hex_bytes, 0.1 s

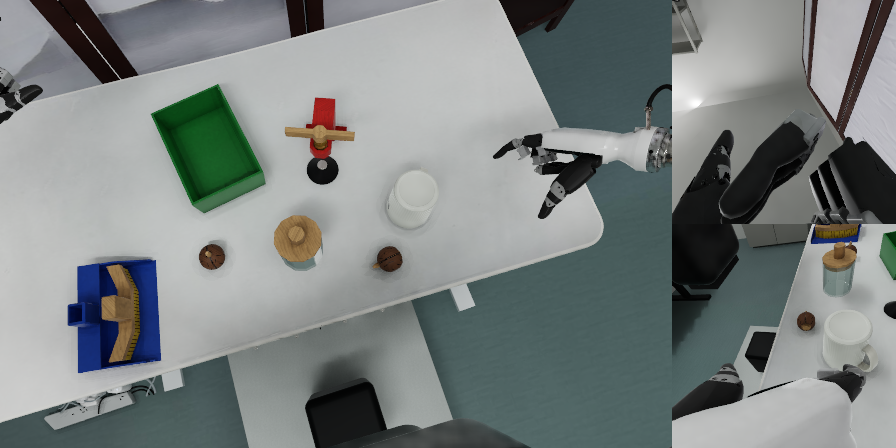R 271 634 235, -63 58 -51, -49 21 84, 95, tips -18 113 191, -9 206 181, -25 143 149, -46 147 143, -68 151 138. L -374 459 336, 82 -35 45, -50 -5 86, 97, tips 41 91 187, 35 212 182, 49 130 148, 69 135 140, 89 138 129. Camera 810, 0 96 27, 100 0 0

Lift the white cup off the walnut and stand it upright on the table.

8278A985F7498AC7D500080080080080080080080080080080080080080080080088674772E88993C865000800800800800800800800800800800800800800800800
